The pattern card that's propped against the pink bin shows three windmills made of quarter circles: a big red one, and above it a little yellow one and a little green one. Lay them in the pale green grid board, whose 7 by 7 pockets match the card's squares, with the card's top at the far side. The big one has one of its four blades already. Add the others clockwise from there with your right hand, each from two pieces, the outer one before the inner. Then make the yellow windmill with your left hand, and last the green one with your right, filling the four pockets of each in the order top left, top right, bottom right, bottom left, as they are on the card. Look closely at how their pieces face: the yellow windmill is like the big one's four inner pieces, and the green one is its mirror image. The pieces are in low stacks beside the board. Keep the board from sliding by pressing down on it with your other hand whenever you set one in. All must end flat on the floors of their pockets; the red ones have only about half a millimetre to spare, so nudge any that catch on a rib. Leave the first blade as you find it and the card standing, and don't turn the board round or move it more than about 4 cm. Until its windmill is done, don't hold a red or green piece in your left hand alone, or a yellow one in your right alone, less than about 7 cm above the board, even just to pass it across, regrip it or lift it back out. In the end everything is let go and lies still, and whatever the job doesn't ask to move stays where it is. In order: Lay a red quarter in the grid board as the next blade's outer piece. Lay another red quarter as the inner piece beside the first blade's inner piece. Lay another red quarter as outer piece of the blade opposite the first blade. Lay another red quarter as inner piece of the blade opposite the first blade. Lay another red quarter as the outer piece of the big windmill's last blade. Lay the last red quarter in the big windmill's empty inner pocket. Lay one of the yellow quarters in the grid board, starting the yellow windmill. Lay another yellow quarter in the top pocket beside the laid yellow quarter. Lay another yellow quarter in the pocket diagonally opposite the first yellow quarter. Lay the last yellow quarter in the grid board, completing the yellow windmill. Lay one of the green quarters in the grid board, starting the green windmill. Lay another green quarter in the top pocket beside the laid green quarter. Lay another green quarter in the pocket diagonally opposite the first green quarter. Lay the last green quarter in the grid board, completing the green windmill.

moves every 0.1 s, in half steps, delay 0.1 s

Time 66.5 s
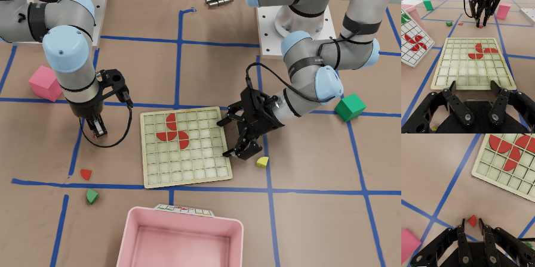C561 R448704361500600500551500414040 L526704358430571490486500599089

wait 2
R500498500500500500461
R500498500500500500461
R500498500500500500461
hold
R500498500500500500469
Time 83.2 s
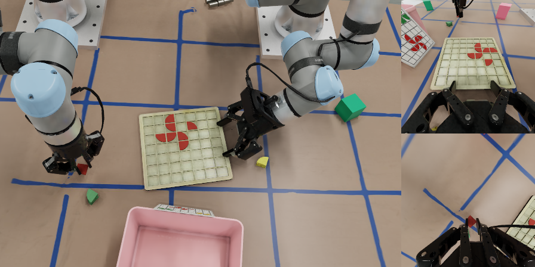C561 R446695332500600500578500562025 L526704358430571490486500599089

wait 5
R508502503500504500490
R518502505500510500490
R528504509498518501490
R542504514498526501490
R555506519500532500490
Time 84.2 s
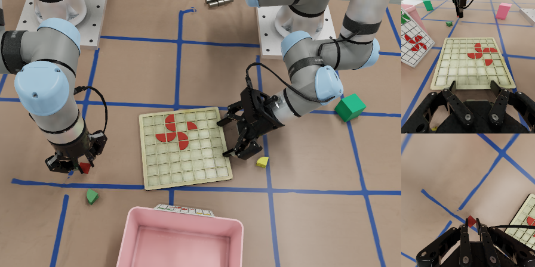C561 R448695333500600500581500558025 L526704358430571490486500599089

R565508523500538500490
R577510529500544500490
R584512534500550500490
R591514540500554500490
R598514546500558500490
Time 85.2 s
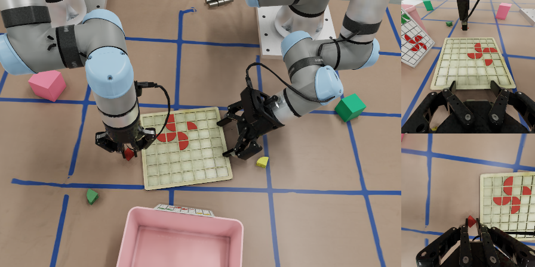C561 R475698345500600500600500507025 L526704358430571490486500599089

R599514569500568500490
R596514571500566500490
R591514571502564499490
R586514569502560499490
R579514567502556499490
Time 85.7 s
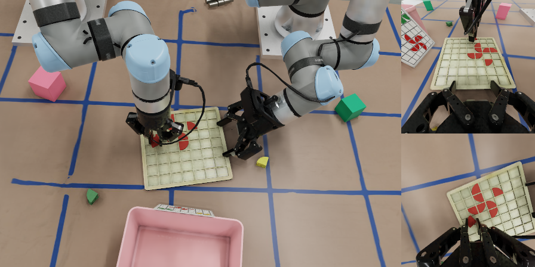C561 R490700356500600500596500472025 L526704358430571490486500599089

R573512564500552500490
R565512561501548502490
R555510554501542502490
R545510546501536502490
R536508536500528500490
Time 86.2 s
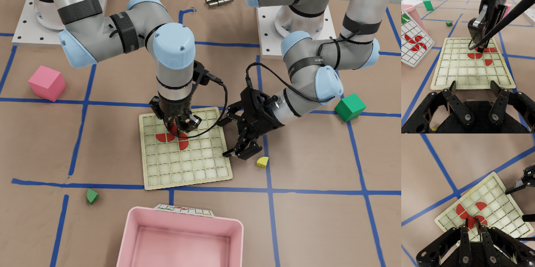C561 R500701365500600500586500449025 L526704358430571490486500599089

R525506526500520500490
R516506517500512500490
R509504509500508500490
R504504505
R501504502
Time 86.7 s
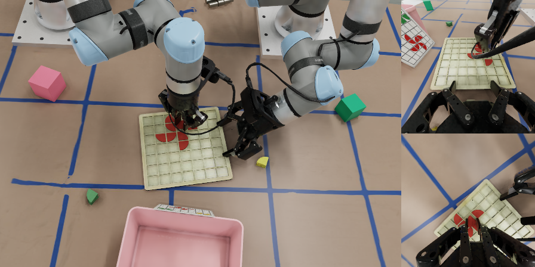C561 R503701368500600500581500442025 L526704358430571490486500599089

hold
hold
hold
hold
hold
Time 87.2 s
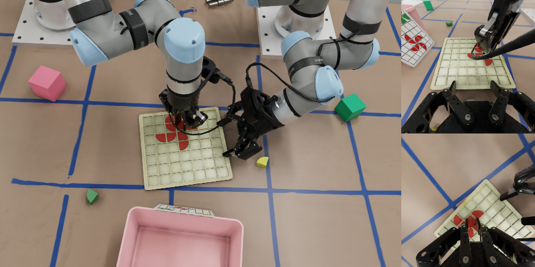C561 R503702368500600500581500441025 L526704358430571490486500599089

hold
hold
R500504500
R500508500500498500490
R500508500
R500506500
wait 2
R500500500500500500514
R500500500500500500507
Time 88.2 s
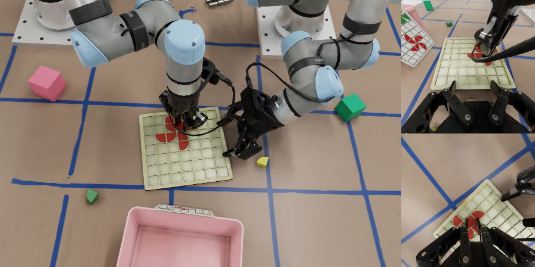C561 R503703368500600500581500442025 L526704358430571490486500599089

R500500500500500500507
R500500500500500500507
R506500495500500500507
R511500491
R511500491
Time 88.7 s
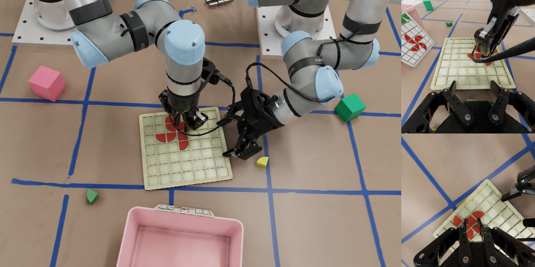C561 R503703368500600500581500442032 L526704358430571490486500599089

R512498492
R509498496
R505498498
hold
hold
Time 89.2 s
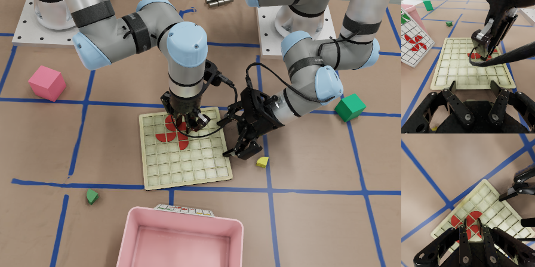C561 R504703367500600500581500442032 L526704358430571490486500599089

R502494499500500500508
R502490499500500500508
R500478500500500500508
R500464500500500500508
R500430500
R500398500
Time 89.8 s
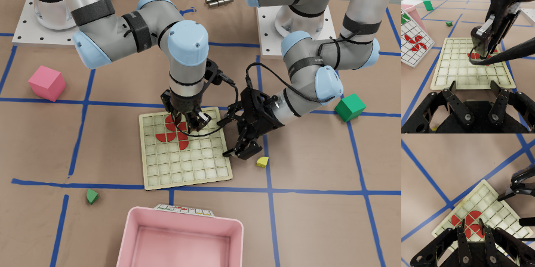C561 R504700367499600501581501442040 L526704358430571490486500599089

R500374500
R500358500
R500386500
R500420500
R500452500
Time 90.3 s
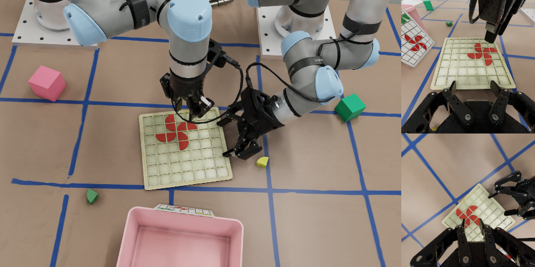C561 R505683367499600501581501442040 L526704358430571490486500599089

R500474500
R500486500
R499492498
hold
hold
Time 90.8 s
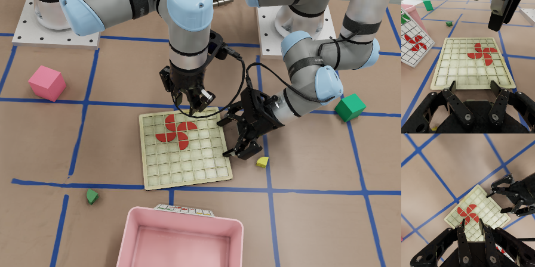C561 R505679367500600500581501442040 L526704358430571490486500599089

hold
R500504500
R500504500
R500504500
R498504501
R499506503
R499504503
hold
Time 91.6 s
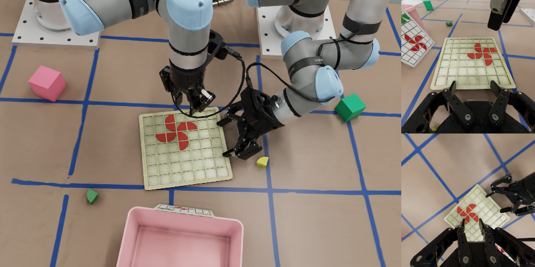C561 R505680367500600500581500442040 L526704358430571490486500599089

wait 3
R497506497504504498500
R485526491511512491500
R471552485521526479500
R453576475532540468500
R438592465540556453500
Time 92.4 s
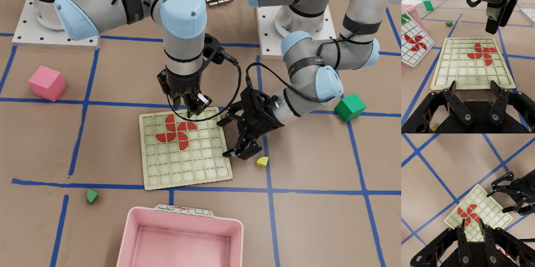C561 R502684366505600506577500437040 L526704358430571490486500599089

R427596454546568442500
R420590444548578432500
R416572437546584427500
R414552431541586426500
R418532430534580430500
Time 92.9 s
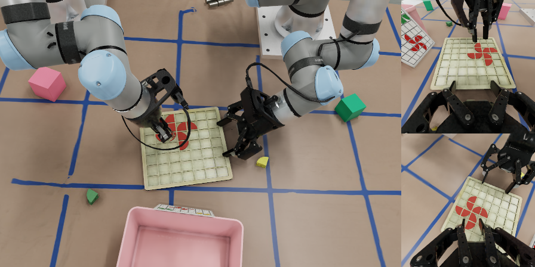C561 R491698359541589521548498412040 L526704358430571490486500599089

R424514434527570439500
R440504446518554452500
R459500464512536468500
R475498478505522482500
R486498489502510490500
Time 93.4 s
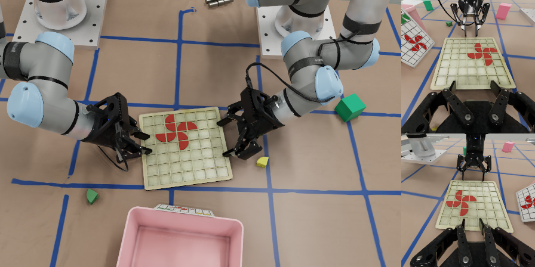C561 R482700351568572514519500402040 L526704358430571490486500599089

R493498494500506496500
R496498495
hold
hold
hold
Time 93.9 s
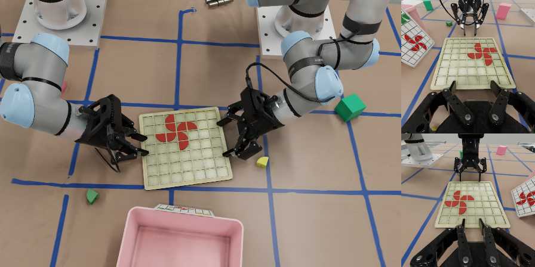C561 R481700350570571512517500401040 L526704358430571490486500599089

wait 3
R501508502 L502496499
R501516502 L502490499
R501518502 L502480499
R501518502 L502470499
R501514502 L503468497
R501510502 L503464497
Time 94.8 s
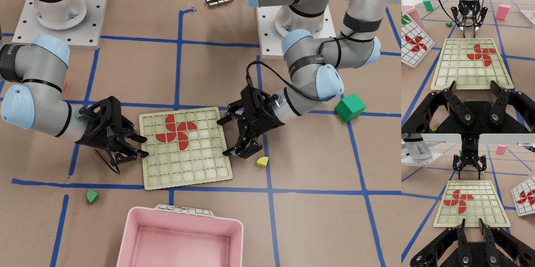C561 R481701350570571512516500401040 L526702359430571491486499599089

R501506502 L502464495
R501504502 L502464495
L502464495
L502466495
L503470497
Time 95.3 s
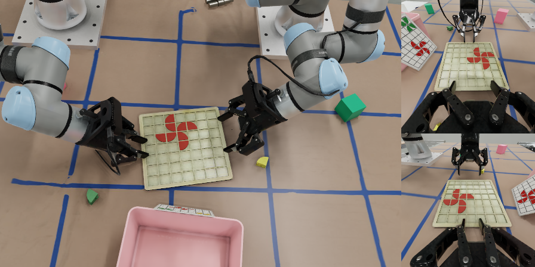C561 R481702350570571512516500401040 L526697359430571491486499599089

L503474497
L503476497
L503478497
L503478497
L502480495
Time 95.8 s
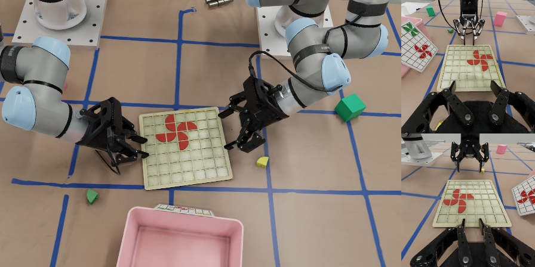C561 R481702350570571512517500401040 L526694359430571491486499599089

L502482495
L502482495
L503484497
L503484497
L503486497
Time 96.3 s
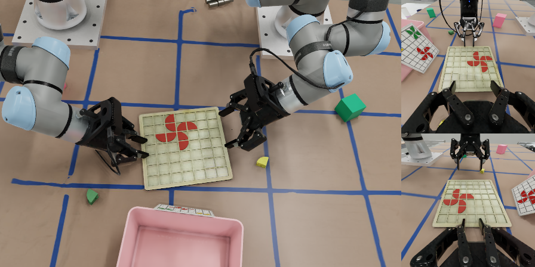C561 R481702350570571512517500401040 L526692359430571491486499599089

L503486497
L503488497
L503488497
L503488497
L502488495
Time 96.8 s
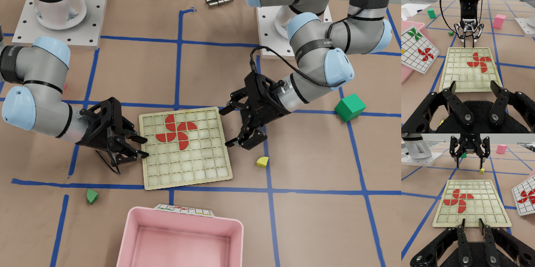C561 R481702350570571512517500401040 L526690359430571491486499599089

L502488495
L502488495
L503488497
L503488497
L501490497
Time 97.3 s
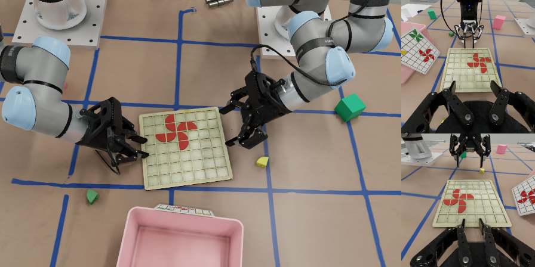C561 R481702350570571512517500401040 L526689359430571491486499599089

L503492497
L503494497
L503494497
L503496497
L503496497
L501498497
hold
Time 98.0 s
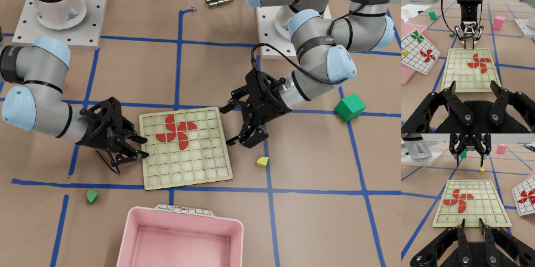C561 R481702350570571512517500401040 L527688358430571490486499599089

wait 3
L504504498501498497500
L513516494508496488500
L529534487515494476500
L550550479523490459500
L570562470529484443500
L590564461532478430500
